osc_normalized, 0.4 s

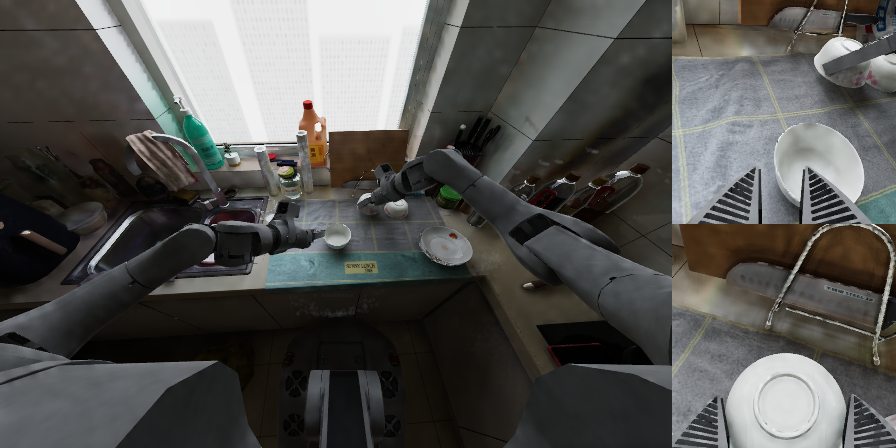R 672 -121 58, 52 24 -82, 40 -91 -1, 99. L 473 92 100, 60 -41 -69, -34 -91 24, 33. Base. Head 0 50. Camera 50 25 650, 64 0 -77, 1 -100 0

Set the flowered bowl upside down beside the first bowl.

[0.000, -0.012, -0.021, -0.021, -0.002, 0.004, 0.03, 0.028, -0.017, -0.042, 0.006, -0.004, 0.000, 0.43, 0.000, 0.000, 0.000, 0.000, 0.000]
